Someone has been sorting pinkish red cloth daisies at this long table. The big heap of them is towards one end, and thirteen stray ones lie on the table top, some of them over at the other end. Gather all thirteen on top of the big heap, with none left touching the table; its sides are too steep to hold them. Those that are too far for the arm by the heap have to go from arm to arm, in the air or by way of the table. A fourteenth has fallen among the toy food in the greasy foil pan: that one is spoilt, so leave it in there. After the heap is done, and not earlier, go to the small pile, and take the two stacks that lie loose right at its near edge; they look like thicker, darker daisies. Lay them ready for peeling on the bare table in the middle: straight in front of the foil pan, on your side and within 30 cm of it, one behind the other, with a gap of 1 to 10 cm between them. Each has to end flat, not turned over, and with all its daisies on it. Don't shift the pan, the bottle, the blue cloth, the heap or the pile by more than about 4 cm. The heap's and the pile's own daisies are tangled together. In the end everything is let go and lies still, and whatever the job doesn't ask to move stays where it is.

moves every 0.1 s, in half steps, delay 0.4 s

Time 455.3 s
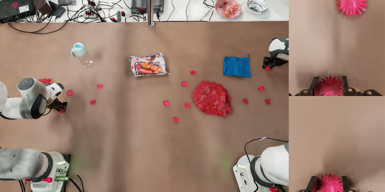C569 R694771397500600501599500489037e657636308 L370770331500600498600500499034e369605281

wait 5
R496484499 L504484501
R492470497 L510470501
R466448484 L539452503
R442428471 L569434505
R408420458 L614430507
R386418445 L644434507
R371428436 L662448505
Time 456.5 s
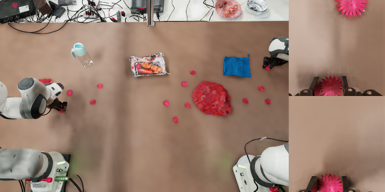C569 R694771397500600501599500489037e657635307 L370770332500600498600500499034e370604280

R366440429 L666462504
R367448427499506496490 L664474504496496499490
R373454426501506496490 L662482507494496499490
R375454428501506496490 L663490509492496499490
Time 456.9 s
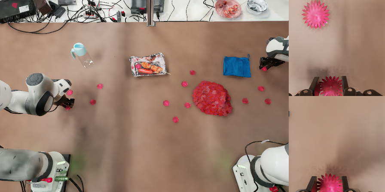C569 R683765393498600500600502491037e652628303 L385764335500600499600500498034e373602275

R380454429501506496490 L665494510492496501490
R380454431501506494490 L665498510492498501490
R380454433501504494490 L665498512492498503490
R378454435503504494490 L665500514492498503490
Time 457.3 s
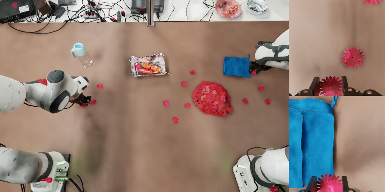C569 R662761383497600500600502491037e644619296 L410760337500600500600500497034e379603274

R378454435503504496490 L666500516494498503490
R381454437503506496490 L666500516494498503490
R381456439503506496490 L666500516494500503490
R381456441503506496490 L657506515494500503490
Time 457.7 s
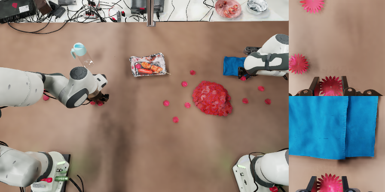C569 R641759372498600498600502491037e637612287 L437759339501600499600499498034e387606281

R381458441505506495490 L649512515494500503490
R381468443505506495490 L627522513495498505490
R381476443505506495490 L607532512495498505490
R399492453503506496490 L576536510495498505490
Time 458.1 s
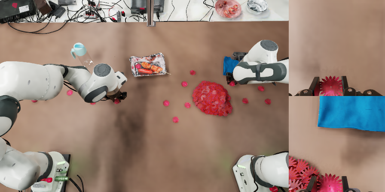C569 R624756363498600498600502491037e632608281 L458759341502600499600498498034e394611287

R416506463504504497490 L552536509497498504490
R447514481504506497490 L527530508
R469518494506506497490 L515522506
R483516506504506497490 L508512503
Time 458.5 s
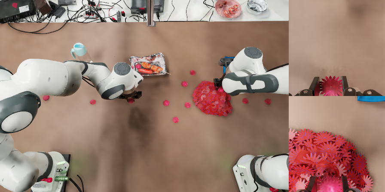C569 R605755354499600498600501491037e628606276 L477762342502600498600498498034e403619294

R489514511504504497490 L506504501
R490504515504504497490 L506496499
R490498517504504497490 L506492499
R492492517504506497490 L504488499
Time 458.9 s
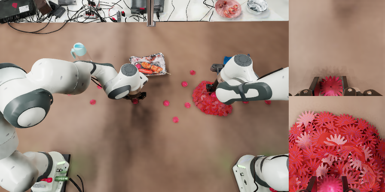C569 R597758348499600498600501490037e625606275 L482769343501600496600499499034e407624298

R492490517504506497490 L504488497
R492490517504504497490 L502490498
R492490517 L502490498
R492490515 L502490498
